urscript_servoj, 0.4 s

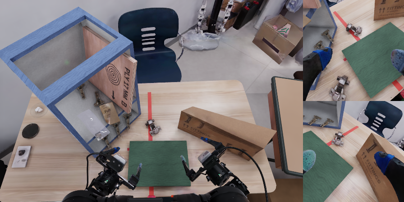R joints -42 31 12 111 2 25 15, 231 -152 201, 80 52 -28, 59 -76 26, 94. L joints 44 -39 10 129 -11 -2 10, 205 86 194, 76 -48 -44, -57 -81 -11, 94. Camera -2 1 925, 52 0 -85, -2 -100 -1
servoj([-0.7400, 0.5336, 0.2026, 1.9409, 0.0392, 0.4316, 0.2600]) # right
rq_move(0) # right
servoj([0.7661, -0.6740, 0.1823, 2.2483, -0.1964, -0.0279, 0.1809]) # left
rq_move(0) # left

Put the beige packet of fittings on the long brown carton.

servoj([-0.6340, 0.4940, 0.0840, 2.0314, 0.0851, 0.4478, 0.0124]) # right
servoj([0.7775, -0.7321, 0.1287, 2.1624, -0.2578, -0.0992, 0.0907]) # left
rq_move(10) # left
